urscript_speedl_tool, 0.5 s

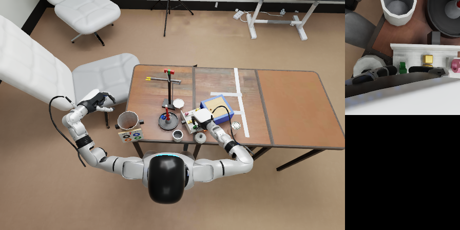R 140 1018 492, -33 94 -7, -40 -7 91, 19, tips -19 119 167, -20 149 172, -20 111 95, -39 113 88, -57 125 83. L -291 803 503, 77 64 2, 1 -4 100, 25, tips 5 116 169, 5 153 172, 13 112 98, 34 115 95, 53 125 92. Camera 1067, 0 87 49, 100 0 0

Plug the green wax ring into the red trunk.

speedl(in_tool([-0.002, 0.000, 0.000, 0.00, 0.00, 0.00]), a=5) # right
rq_move(195) # right
set_thumb([0.000, 0.000, 0.000]) # right
set_index([0.000, 0.000, 0.000]) # right
set_middle([0.000, 0.000, 0.000]) # right
set_ring([0.000, 0.000, 0.000]) # right
set_little([0.000, 0.000, 0.000]) # right
speedl(in_tool([0.000, 0.000, 0.000, 0.00, 0.00, 0.00]), a=5) # left
rq_move(181) # left
set_thumb([0.000, 0.000, 0.000]) # left
set_index([0.000, 0.000, 0.000]) # left
set_middle([0.000, 0.000, 0.000]) # left
set_ring([0.000, 0.000, 0.000]) # left
set_little([0.000, 0.000, 0.000]) # left
